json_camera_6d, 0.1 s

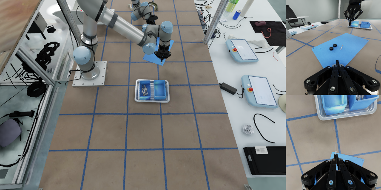R 152 -283 1198, 0 48 88, -99 -13 7, 4. L 127 -547 1410, 36 92 13, -90 38 -21, 0. Camera 993, 0 -48 -88
{"right": {"position": [0.152, -0.283, 1.198], "rotation": [-0.151, 0.866, -0.477, -0.989, -0.134, 0.070], "gripper": 0.004}, "left": {"position": [0.127, -0.547, 1.410], "rotation": [0.241, 0.043, -0.970, -0.901, 0.382, -0.207], "gripper": 0.000}}

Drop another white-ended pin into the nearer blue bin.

{"right": {"position": [0.109, -0.191, 1.143], "rotation": [-0.197, 0.862, -0.467, -0.980, -0.175, 0.090], "gripper": 0.000}, "left": {"position": [0.126, -0.547, 1.412], "rotation": [0.246, 0.045, -0.968, -0.900, 0.382, -0.211], "gripper": 0.000}}
